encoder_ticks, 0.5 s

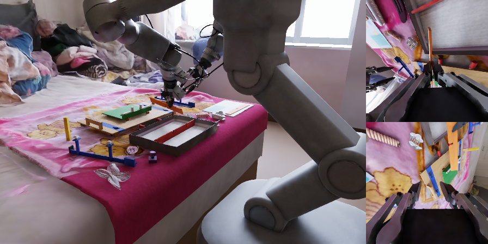R joints -134 -56 33 93 -6 14 29, 462 -199 123, 31 60 -74, 33 66 67, 49. L joints 3 -49 72 -110 60 -1 43, 392 -13 94, 38 -41 -83, 13 91 -40, 3. Camera -461 948 466, 59 -73 -33, -78 -63 0
522,1412,2427,3101,1982,2205,2383,49,2087,1485,2869,792,2735,2042,2539,3

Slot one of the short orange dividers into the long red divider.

579,1442,2378,3199,2092,2171,2292,50,2119,1503,2905,686,2778,2131,2727,0
